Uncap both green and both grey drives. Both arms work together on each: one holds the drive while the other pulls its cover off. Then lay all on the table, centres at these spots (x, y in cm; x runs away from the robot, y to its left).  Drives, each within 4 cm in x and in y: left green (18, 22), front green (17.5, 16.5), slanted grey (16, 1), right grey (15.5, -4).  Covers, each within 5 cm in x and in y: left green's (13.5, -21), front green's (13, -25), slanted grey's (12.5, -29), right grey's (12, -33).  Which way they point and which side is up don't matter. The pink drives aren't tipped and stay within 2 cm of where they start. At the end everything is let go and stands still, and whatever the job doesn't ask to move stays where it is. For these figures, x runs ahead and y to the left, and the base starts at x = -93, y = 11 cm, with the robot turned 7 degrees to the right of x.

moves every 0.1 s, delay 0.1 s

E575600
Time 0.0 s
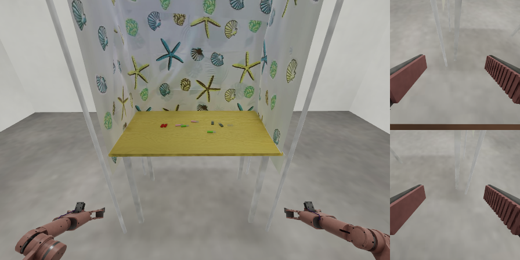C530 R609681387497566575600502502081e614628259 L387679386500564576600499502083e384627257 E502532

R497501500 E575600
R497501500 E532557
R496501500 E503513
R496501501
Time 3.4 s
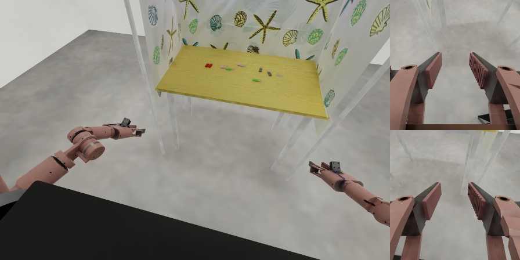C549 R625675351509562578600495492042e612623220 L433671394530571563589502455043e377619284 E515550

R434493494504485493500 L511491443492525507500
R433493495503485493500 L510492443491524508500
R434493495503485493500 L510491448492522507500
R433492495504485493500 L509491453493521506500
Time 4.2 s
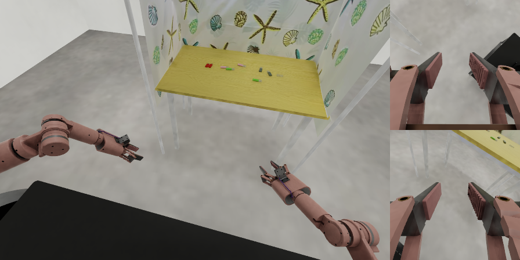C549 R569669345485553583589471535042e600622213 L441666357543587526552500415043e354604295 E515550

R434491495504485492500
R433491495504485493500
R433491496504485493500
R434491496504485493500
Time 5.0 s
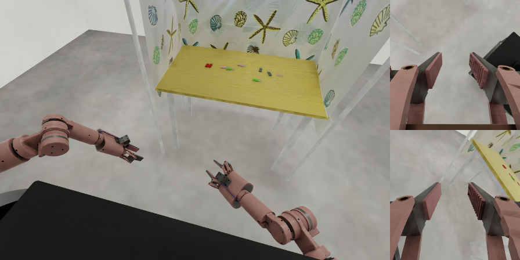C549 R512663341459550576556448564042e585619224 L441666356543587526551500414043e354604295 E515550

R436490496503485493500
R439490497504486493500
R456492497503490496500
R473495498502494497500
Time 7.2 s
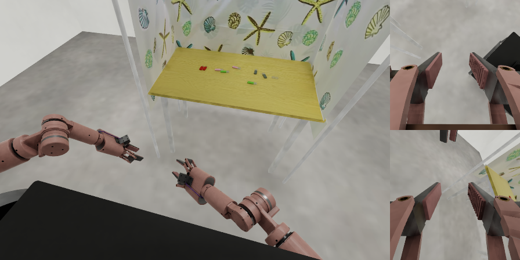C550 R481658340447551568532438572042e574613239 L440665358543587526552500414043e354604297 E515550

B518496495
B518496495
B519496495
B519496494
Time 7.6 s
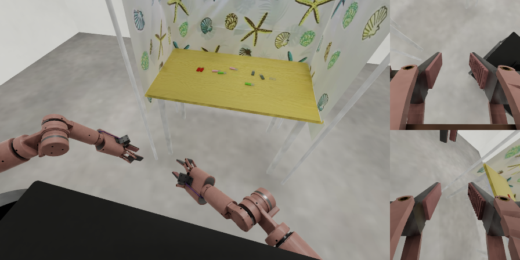C550 R481662339448551568533438571042e573617237 L441669357543587525550500413043e353607298 E515550

B519495494
B519495494
B519495495
B519496495
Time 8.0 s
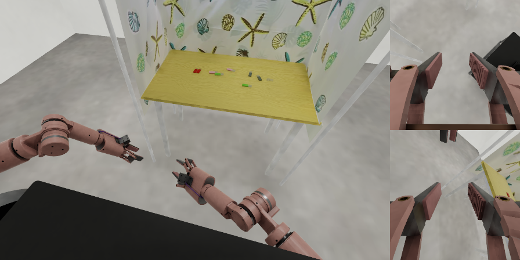C550 R480661339448551568532438572042e573617237 L440668357543587525551500414043e353607296 E515550

B519496495
B519496495
B519496494
B519496494
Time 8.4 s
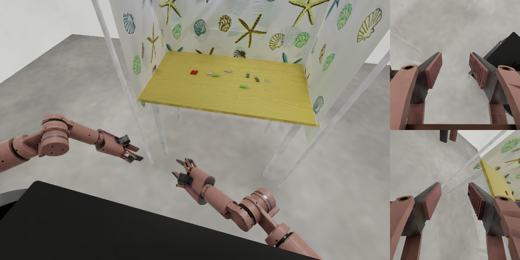C551 R483662336447551568532438572042e576618236 L442669354543587526551500414043e356608293 E515550

B519496495
B519495495
B519495495
B519495495
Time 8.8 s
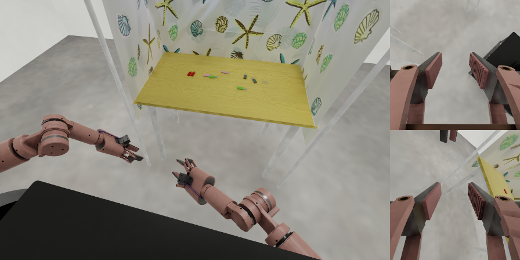C550 R483659339448551568532438571042e575615238 L442666358543587525551500414043e355605297 E515550

B519496495
B519496494
B519496494
B518496494
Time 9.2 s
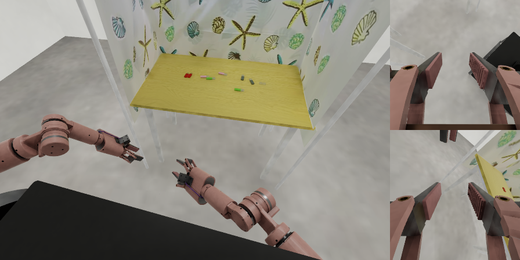C550 R483661337447551568532438572042e577617237 L443668355543587525551500414043e356607295 E515550

B518495495
B518495495
B519495495
B519496495
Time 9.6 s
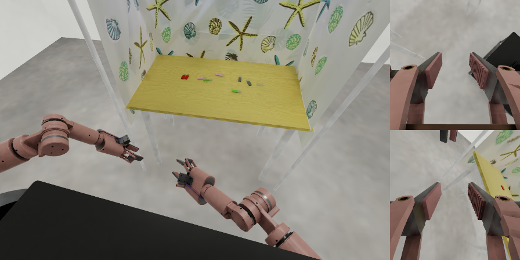C550 R482660339447551568532438572042e575615238 L441667357543587525551500414043e355605296 E515550

B519496494
B519496494
B519496495
B519496495
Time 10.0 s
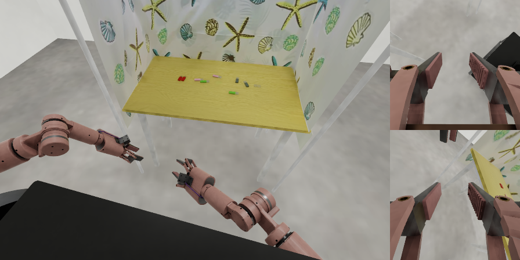C550 R483658340447551568532438572042e576614239 L442665358543587525551500414043e356604298 E515550

B519496495
B519496495
B519495495
B519495494
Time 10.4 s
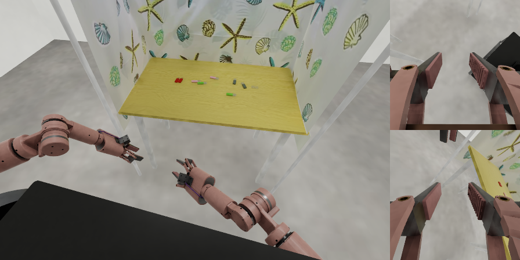C550 R480661334448551568533438571042e573617233 L440668353543587525551500414043e353607293 E515550

B519495494
B519496495
B519496495
B519496495
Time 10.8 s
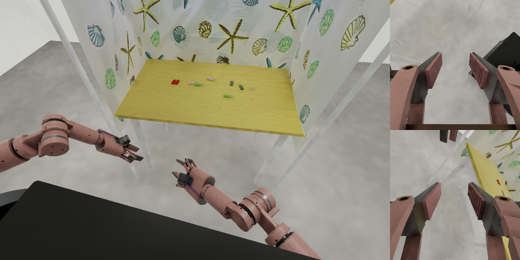C551 R482660337448551568533438571042e574616236 L442667356543587525550500414043e355606296 E515550

B519496494
B519496494
B519496495
B519495495
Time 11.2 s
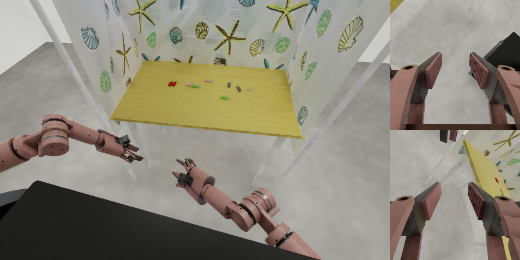C550 R479662339447551568532438572042e572618238 L439669357543587525551500414043e352608297 E515550

B519495495
B519495495
B519496494
B519496494
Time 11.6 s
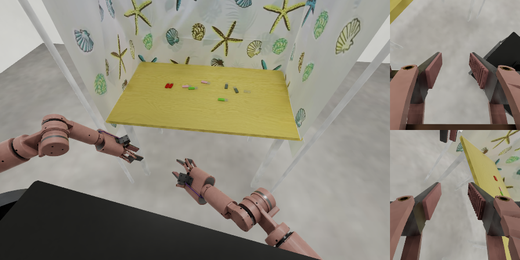C550 R484658339447551568532438572042e577613238 L443665357543587525551500414043e357603296 E515550

B519496495
B519496495
B519496495
B519496494
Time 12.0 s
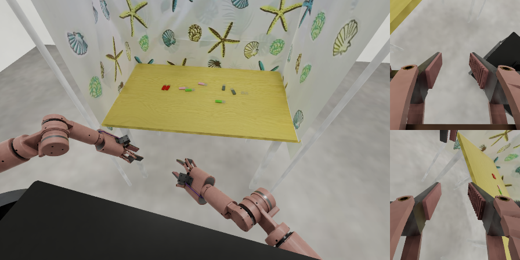C550 R482661340447551568532438572042e576617239 L441668358543587526552500414043e355607296 E515550

B519496494
B519495494
B519495495
B519495495
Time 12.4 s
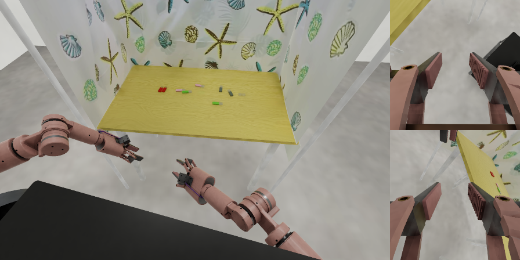C550 R476662336447551568532438572042e570617235 L436669355543587525551500414043e349607294 E515550

B519496495
B519496495
B519496495
B519496495
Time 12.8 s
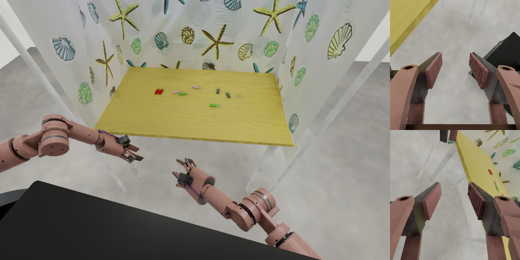C550 R483661338448551569533438571042e575616236 L443668357543587525550500413043e356606297 E515550

B519496494
B519496494
B519496495
B519495495
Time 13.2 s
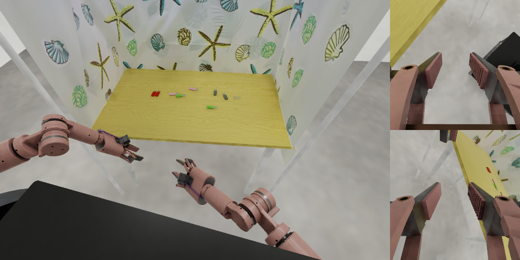C550 R481657338448551568533438571042e574613236 L441665357543587525550500414043e354603297 E515550

B519495495
B519495495
B519496494
B519496494
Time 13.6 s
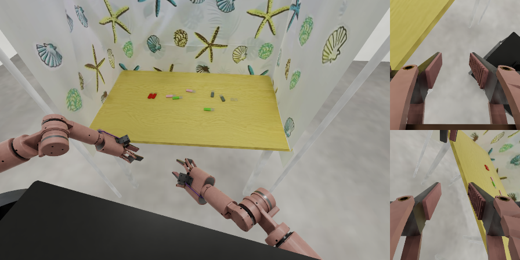C551 R483661337447551568532438572042e576617236 L443669356543587525551500414043e356607295 E515550

B519496494
B519496495
B519496495
B519496495
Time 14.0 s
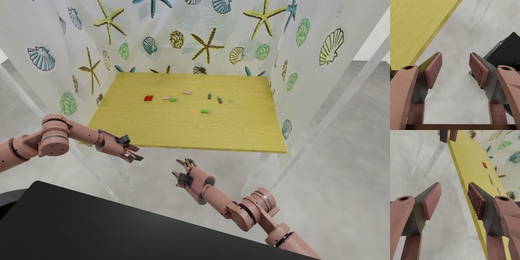C550 R483661339447551568532438572042e576616238 L443668357543587525551500414043e356606296 E515550

B519496495
B519496494
B519495494
B519495495
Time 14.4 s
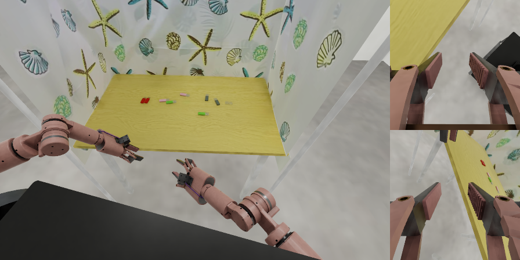C550 R483659337447551568532438572042e577615236 L442666355543587526551500414043e356605294 E515550

B519495495
B519496495
B519496495
B519496494
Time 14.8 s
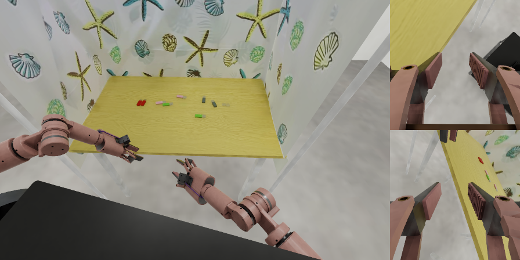C550 R483660340447551567531438572042e577615240 L442667357542587526552500415043e356606296 E515550

B519496494
B519496495
B519496495
B519496495
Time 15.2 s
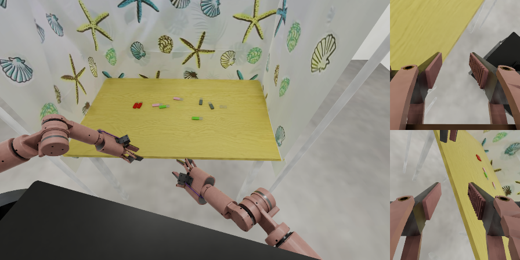C550 R482660339447551568532438572042e575615238 L441667357543587525551500414043e354606297 E515550

B519496495
B519496494
B519496494
B519496495
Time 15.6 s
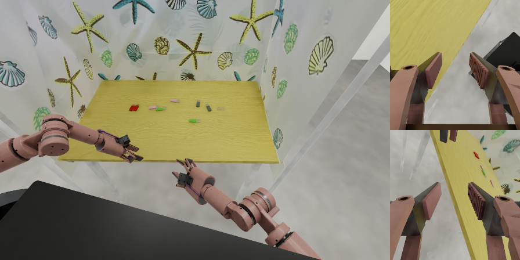C550 R482655340447551568532438572042e576611240 L442662358543587526551500414043e356601297 E515550

B519495495
B519495495
B519495494
B519496494
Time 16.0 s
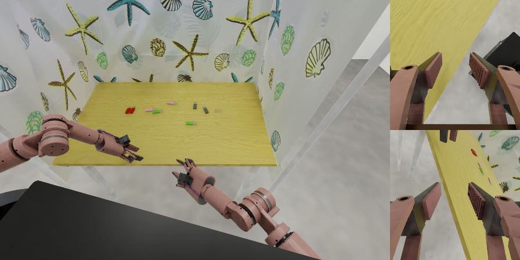C550 R481660339447551568532438572042e574615238 L440667357543587525551500414043e354605296 E515550

B519496495
B519496495
B519496495
B519496494
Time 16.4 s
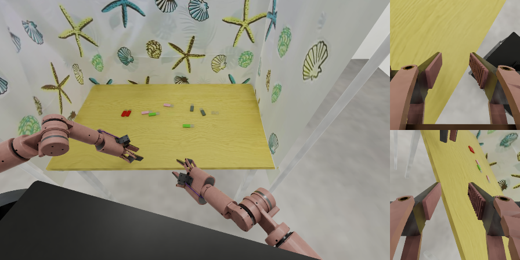C550 R482662338447551568532438572042e575617237 L441669357543587525551500414043e355608296 E515550

B519496494
B519496495
B519496495
B519496495
